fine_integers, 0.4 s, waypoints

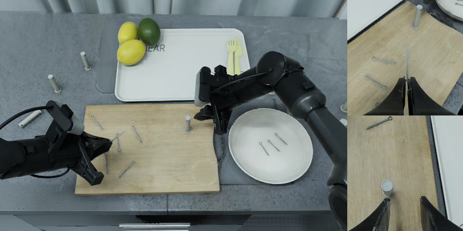R 387 -34 89, 11 58 -80, 99 -1 13, 29. L 267 158 142, 45 -60 -66, -73 -67 11, 2. Camera 5 11 705, 51 2 -86, 3 -100 -1
38738,-3441,8853,-18794,-19303,-7390,2894,26704,15773,14196,23410,-9662,9906,158

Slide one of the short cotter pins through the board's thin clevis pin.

37086,-2801,8283,-17934,-18533,-6647,2990,27754,17642,13966,24109,-9710,10715,0
